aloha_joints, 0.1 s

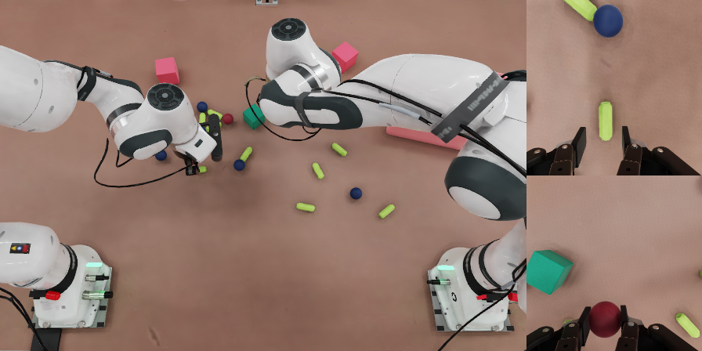R joints 68 30 -21 -104 15 131 57, 417 -34 117, -2 -1 -100, -29 -96 1, 35. L joints 0 11 -44 -149 20 155 21, 305 215 60, 0 0 -100, -99 -14 0, 42. Camera -107 9 1032, 36 1 -93, 1 -100 0
[-0.005, 0.194, -0.760, -2.599, 0.344, 2.702, 0.369, 0.47, 1.186, 0.524, -0.360, -1.818, 0.259, 2.289, 1.002, 0.40]

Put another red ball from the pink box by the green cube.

[-0.005, 0.194, -0.760, -2.599, 0.344, 2.702, 0.369, 0.47, 1.208, 0.634, -0.349, -1.690, 0.278, 2.269, 1.139, 0.00]
